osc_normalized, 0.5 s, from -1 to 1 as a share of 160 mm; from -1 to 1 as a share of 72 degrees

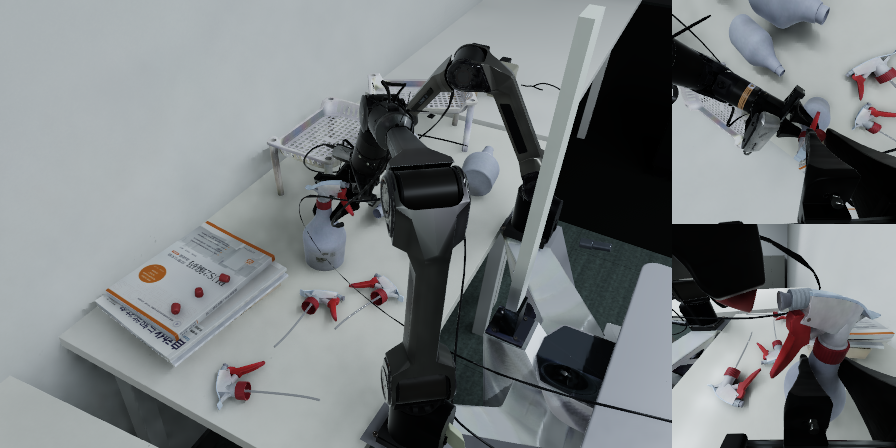R 341 -1 120, 5 96 -28, 100 -5 1, 35. L 270 -11 211, 35 -31 -88, -40 80 -44, 15. Camera -174 795 834, 41 -67 -62, -85 -52 0

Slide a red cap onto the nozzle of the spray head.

[0.000, 0.000, 0.000, 0.000, 0.000, 0.000, 1.00, 0.064, -0.003, 0.009, 0.004, -0.019, 0.025, 0.84]
